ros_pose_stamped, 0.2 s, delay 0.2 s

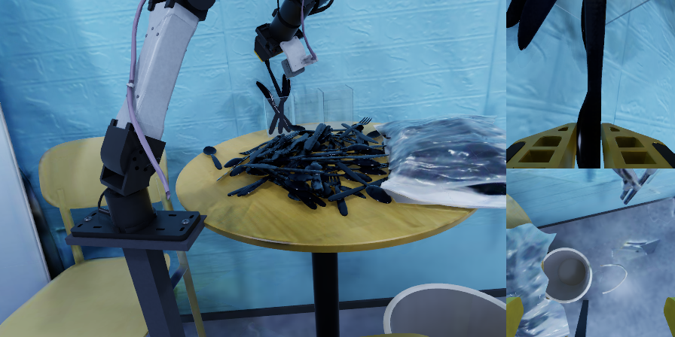R 276 -374 313, 50 0 -87, 1 -100 1, 94. L 474 200 199, 56 57 -60, -79 59 -18, 15. Camera -416 -4 283, 88 27 -38, 25 -96 -12
right_pose: {position: {x: 0.2761, y: -0.3740, z: 0.3133}, orientation: {x: 0.966, y: 0.007, z: 0.257, w: 0.002}}
right_gripper: {position: 0.0940}
left_pose: {position: {x: 0.4744, y: 0.1997, z: 0.1987}, orientation: {x: -0.434, y: 0.781, z: 0.125, w: 0.431}}
left_gripper: {position: 0.0150}

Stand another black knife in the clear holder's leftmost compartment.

right_pose: {position: {x: 0.2761, y: -0.3740, z: 0.3133}, orientation: {x: 0.966, y: 0.007, z: 0.258, w: 0.003}}
left_pose: {position: {x: 0.4709, y: 0.1890, z: 0.1358}, orientation: {x: -0.425, y: 0.788, z: 0.150, w: 0.419}}
left_gripper: {position: 0.0109}
